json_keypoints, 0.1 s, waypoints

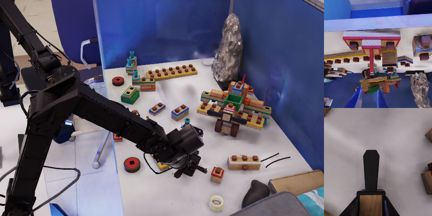R 474 -291 38, 52 32 -79, 52 -85 0, 31. L 292 -30 102, 68 -20 -70, 28 96 0, 19. Camera 161 -819 740, 31 71 -63, 92 -40 0
{"right": {"points": [411.3, -329.5, 132.3, 460.8, -268.8, 37.9, 487.6, -312.4, 37.7]}, "left": {"points": [210.2, -5.9, 186.0, 298.0, -11.2, 102.0, 286.8, -49.0, 101.9]}}

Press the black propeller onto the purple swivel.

{"right": {"points": [407.7, -328.7, 121.8, 462.2, -282.5, 24.8, 472.6, -299.9, 24.6]}, "left": {"points": [211.2, -6.2, 186.6, 298.3, -10.5, 101.7, 286.8, -49.2, 101.5]}}
